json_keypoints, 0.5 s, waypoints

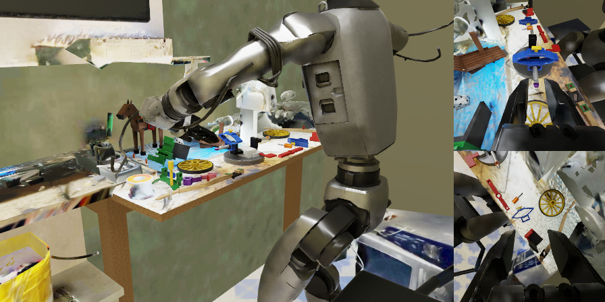R 185 -216 173, 23 28 -93, 82 -57 3, 44. L 243 129 72, -20 -85 -49, -97 23 0, 21. Camera -363 749 302, 64 -71 -29, -74 -67 0
{"right": {"points": [157.4, -249.5, 285.3, 158.6, -198.2, 172.2, 211.2, -234.3, 174.4]}, "left": {"points": [267.2, 230.7, 131.2, 222.8, 133.9, 72.2, 263.0, 124.3, 72.1]}}

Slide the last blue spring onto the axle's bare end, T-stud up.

{"right": {"points": [153.7, -210.5, 278.2, 135.8, -183.4, 158.4, 191.1, -213.9, 159.9]}, "left": {"points": [267.2, 231.5, 131.5, 222.8, 134.6, 72.4, 264.0, 125.0, 72.4]}}
